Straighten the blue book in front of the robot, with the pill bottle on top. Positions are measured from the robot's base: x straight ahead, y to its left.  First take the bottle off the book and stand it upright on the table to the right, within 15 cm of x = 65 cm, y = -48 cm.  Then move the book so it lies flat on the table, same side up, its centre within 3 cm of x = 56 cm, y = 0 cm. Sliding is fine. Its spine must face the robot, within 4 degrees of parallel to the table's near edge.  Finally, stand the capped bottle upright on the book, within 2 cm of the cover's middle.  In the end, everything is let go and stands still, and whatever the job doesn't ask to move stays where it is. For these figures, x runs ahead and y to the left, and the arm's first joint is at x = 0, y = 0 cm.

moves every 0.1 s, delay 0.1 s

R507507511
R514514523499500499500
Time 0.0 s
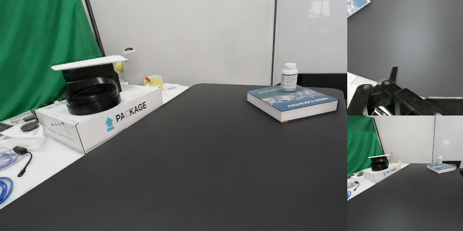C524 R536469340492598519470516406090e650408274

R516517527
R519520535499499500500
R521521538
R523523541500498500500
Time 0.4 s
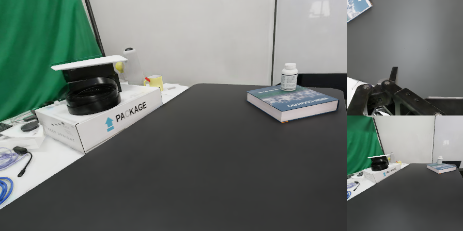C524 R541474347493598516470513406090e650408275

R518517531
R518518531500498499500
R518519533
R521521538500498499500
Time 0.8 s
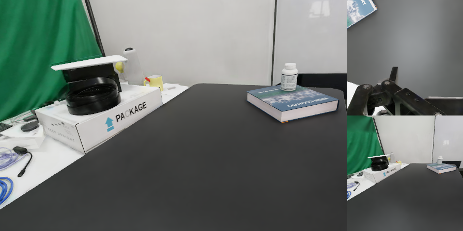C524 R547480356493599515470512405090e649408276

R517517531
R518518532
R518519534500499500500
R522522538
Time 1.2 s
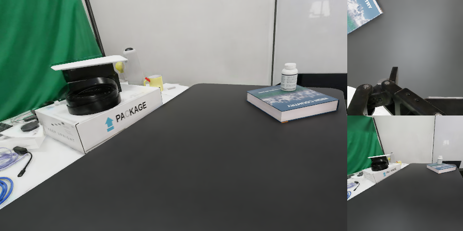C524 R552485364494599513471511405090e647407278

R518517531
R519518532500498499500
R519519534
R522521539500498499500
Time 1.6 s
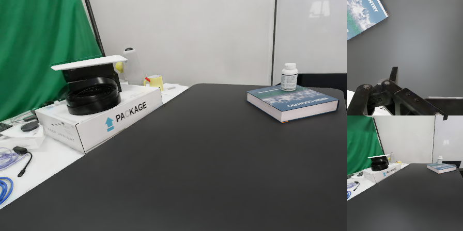C524 R557491373494599512471509405090e645405281

R518517531
R518518532
R519518535500498498500
R522520540
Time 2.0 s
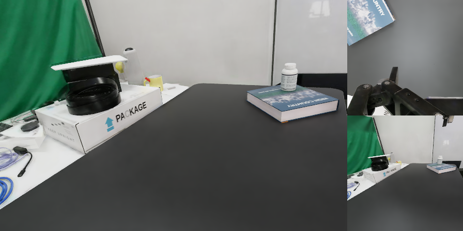C524 R562497381494599510471508405090e642404285

R518515533
R518515536
R518516538500498498500
R521518543
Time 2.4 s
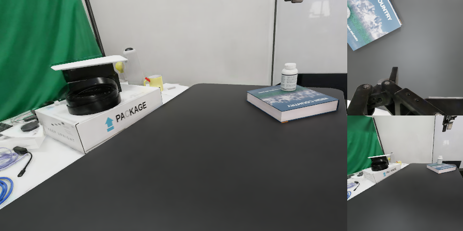C524 R568502389495599509472507404090e638403289

R517514536
R518515537500499499500
R518516538499499499500
R520518542
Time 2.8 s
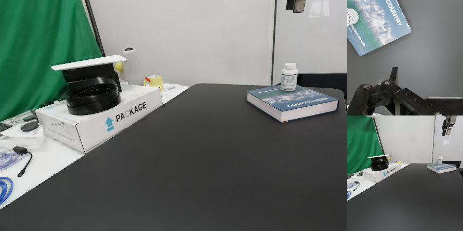C524 R574508398496600508473507404090e633402295

R515514534
R516515536499499499500
R516517538
R519519542499499499500
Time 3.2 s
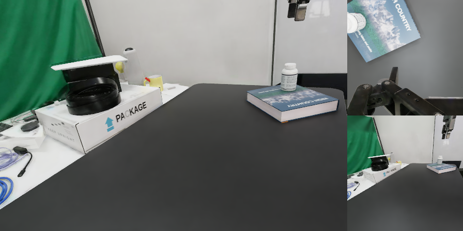C524 R579513406497600507473506404090e627402301

R515515535
R517516537499499499500
R517517539
R520519544499498499500
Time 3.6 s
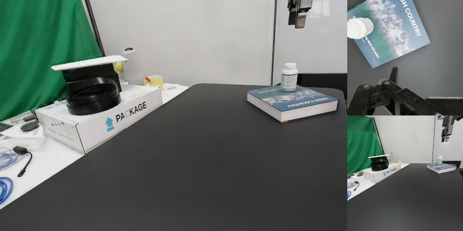C524 R584518414497600505473504404090e621403308

R517515536
R518517538
R518518540499499499500
R520520544
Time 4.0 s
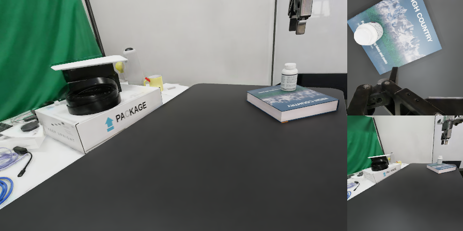C524 R589524423498600503474503404090e613405316

R517516537
R518517538499499498500
R518518538
R518518539
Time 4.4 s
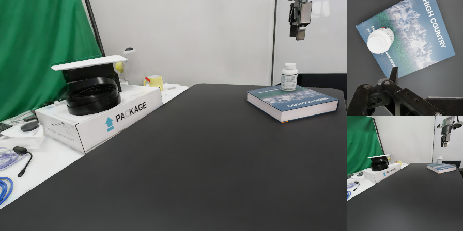C524 R595529432499600503474502404090e607409324

R516516534499498499500
R513514531
R509512526
R506509523498499501500
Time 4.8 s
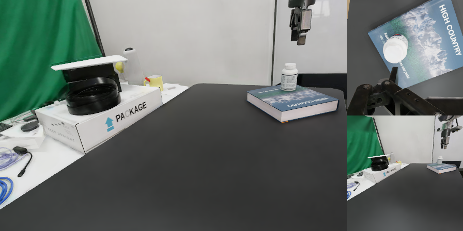C524 R601534440501600503474503403090e603414332

R505507519497499501500
R504506516497499501500
R503505515
R502504513
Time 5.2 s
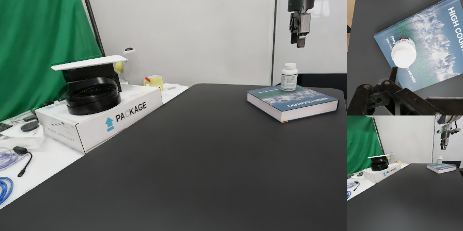C524 R603536444501600501474502403090e601417336

R502504512
R502504512
R501503510
R500501508
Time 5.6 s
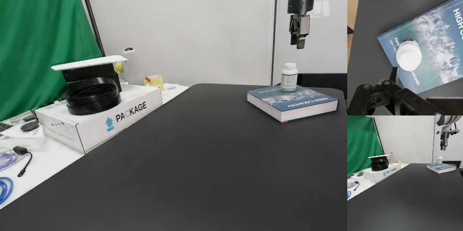C524 R604538446502600501474502403090e601419338

R499500506
R497499504
R497499503
R497499503
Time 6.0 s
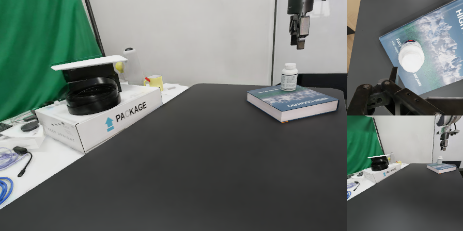C524 R604538447502600501474502403090e601419339

R498499503
R498499503
R498499503
R498499503
R498499503
R499499502
hold
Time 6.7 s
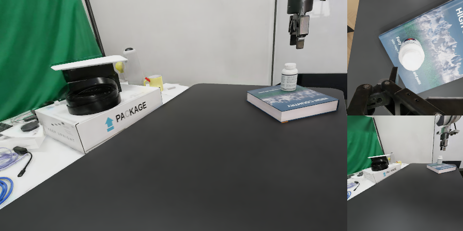C524 R604538447500600500475500403090e601420340

hold
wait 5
R499514506
R498527512
R499530514
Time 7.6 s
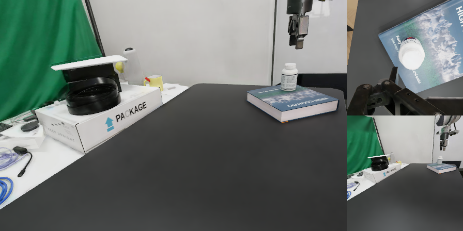C524 R603540448499600499475499403090e601421342

R501539515
R501544515
R501539513
R501540511
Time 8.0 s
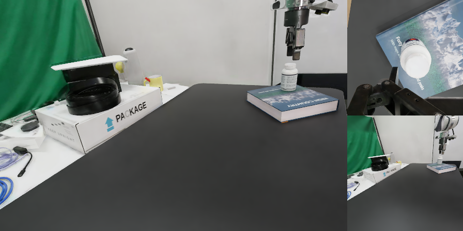C524 R603551450499600498475497403090e599427347

R501540510
R501534508
R501528507
R501516507503499499460
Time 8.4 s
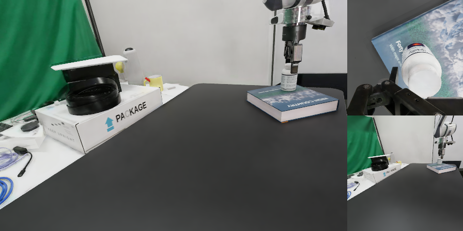C524 R603563450499600497475497403090e598432352

R501507507503499499460
R501501507503500500460
R501498506503500500460
R501499504503500500460
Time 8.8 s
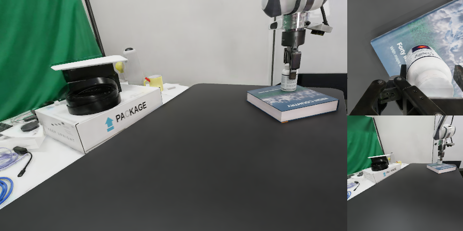C524 R603564451499600498475498403058e597434353

R501500502502500500460
R501500502502500499460
R501500502502500499460
R501500502502500499460
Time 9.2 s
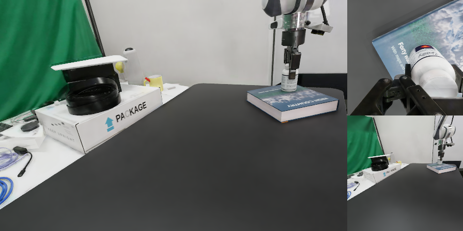C524 R603564452499600498475498403057e597434354

R501500502
R501500502
R501500502
R501500502
R499484503
R497469504
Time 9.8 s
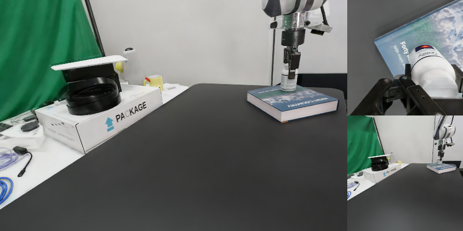C524 R603564453500600500475500403057e597434353

R488465514500499500490
R481464523500498500490
R475469529498498500490
R481479521498499499490
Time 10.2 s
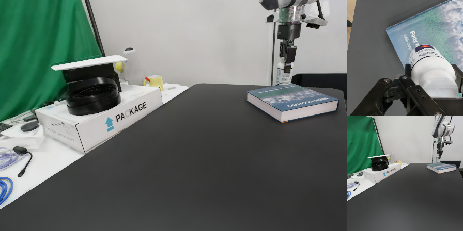C524 R599556459498600502478502402057e597434353

R480490525497499498490
R480499529497498498490
R477502536497498498490
R482503531497499498490
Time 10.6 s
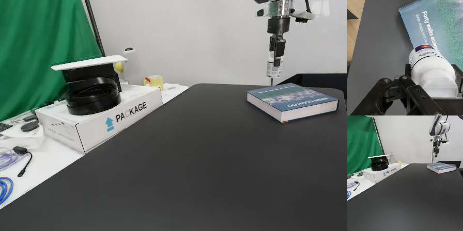C524 R591553466498600502481502402057e596438356

R483511532497499498490
R483517531497499498490
R483520531498498498490
R486518527498499497490
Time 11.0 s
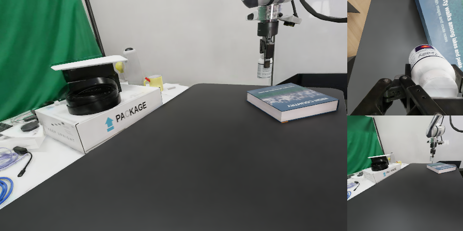C524 R586557475497600502483501401057e596448362

R491519519498500497490
R495518512498500498490
R498516506498500498490
R499513503497501498490
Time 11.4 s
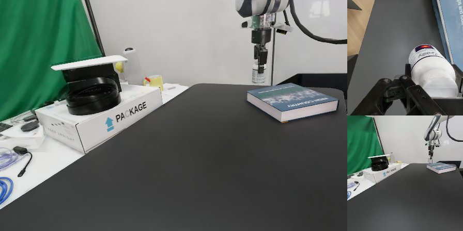C524 R584564479498600502485502401057e596457366

R499509502498501498490
R499507502
R499507501
R499507501
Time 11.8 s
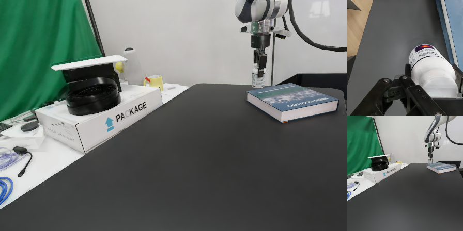C524 R584567480499600501485501401057e596460367

R499507501
R499504501
R499501501
R499499502
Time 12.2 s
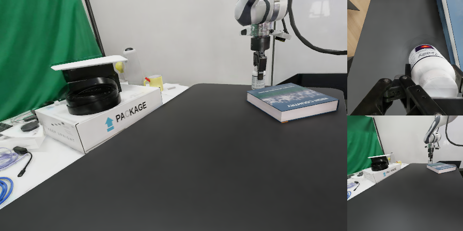C524 R583569480499600501485501401057e596462367

R499498502
R499498501
hold
hold
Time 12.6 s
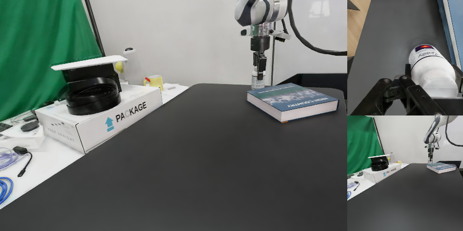C524 R583569480499600501485501401057e596462367

hold
hold
hold
hold
hold
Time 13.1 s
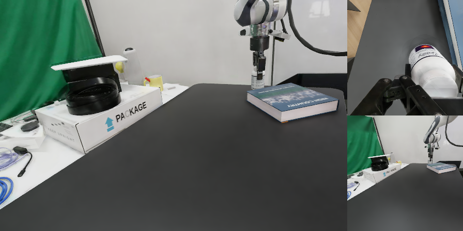C524 R583569480500600501484501401057e596462367

hold
hold
hold
hold
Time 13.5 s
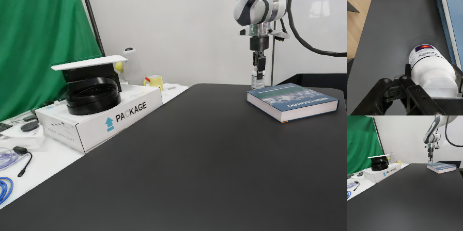C524 R583569480500600500484500401057e596463368

hold
R500507501
R500514502
R500518502
R500519503
R500517504
